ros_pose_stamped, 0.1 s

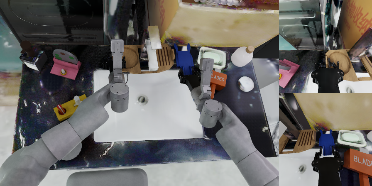R 557 -344 171, 86 2 -51, 3 -100 0, 44. L 616 -34 190, 86 5 -50, 5 -100 0, 14. Camera 161 -5 1012, 34 -14 -93, -7 -99 13
right_pose: {position: {x: 0.5572, y: -0.3437, z: 0.1714}, orientation: {x: -0.868, y: -0.012, z: -0.497, w: 0.007}}
right_gripper: {position: 0.0439}
left_pose: {position: {x: 0.6156, y: -0.0343, z: 0.1902}, orientation: {x: -0.867, y: -0.023, z: -0.498, w: 0.014}}
left_gripper: {position: 0.0136}

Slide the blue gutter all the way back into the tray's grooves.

right_pose: {position: {x: 0.5574, y: -0.3435, z: 0.1715}, orientation: {x: -0.867, y: -0.012, z: -0.497, w: 0.009}}
right_gripper: {position: 0.0000}
left_pose: {position: {x: 0.6167, y: -0.0322, z: 0.1910}, orientation: {x: -0.867, y: -0.022, z: -0.498, w: 0.014}}
left_gripper: {position: 0.0000}
